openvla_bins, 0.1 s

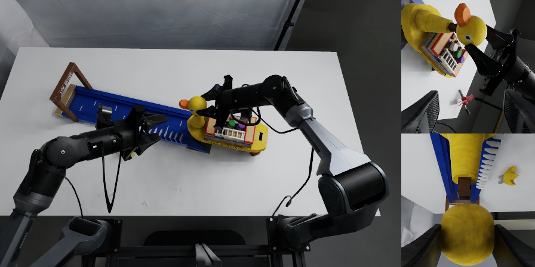R 10 -82 713, -77 8 63, -21 91 -36, 45. L -106 -13 597, 72 -23 65, 36 -68 -64, 59. Camera 851, 2 -38 -92

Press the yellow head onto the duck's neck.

127 128 128 128 128 128 0 128 128 128 128 128 128 152
